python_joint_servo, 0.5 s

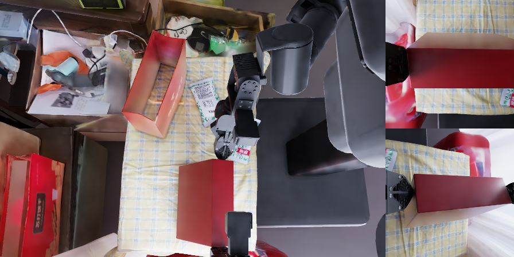R joints 10 -18 52 -136 63 56 74, 219 65 170, 11 55 -83, 99 -3 11, 0. L joints -30 97 -68 -151 9 48 -33, 222 296 178, 11 -14 -98, -99 0 -11, 0. Camera 285 179 965, 0 -22 -97, -100 -2 0
right.servo_j([0.172, -0.319, 0.901, -2.382, 1.107, 0.970, 1.297])
right.gripper.move(0.000)
left.servo_j([-0.520, 1.691, -1.179, -2.638, 0.165, 0.844, -0.584])
left.gripper.move(0.000)

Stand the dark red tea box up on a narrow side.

right.servo_j([-0.054, -0.273, 0.877, -2.297, 0.951, 1.191, 1.568])
left.servo_j([-0.602, 1.481, -1.069, -2.463, 0.111, 0.882, -1.103])
